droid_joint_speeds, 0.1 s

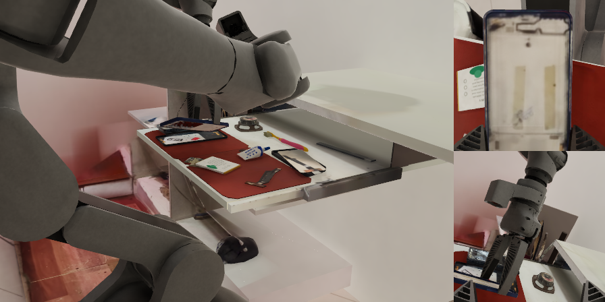R joints -137 -71 27 -118 39 24 36, 407 -130 226, 45 87 -21, 85 -36 38, 93. L joints 5 40 95 -66 -3 -60 -63, 469 77 76, -21 -42 -88, -18 90 -39, 74. Camera -140 -875 389, 55 77 -33, 82 -58 0

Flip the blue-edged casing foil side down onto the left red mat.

[-0.40, 0.27, 0.32, -0.38, -0.02, -0.35, -0.20, 0.21, -0.11, -0.09, 0.04, -0.28, 0.34, 0.23, -0.07, 0.44]
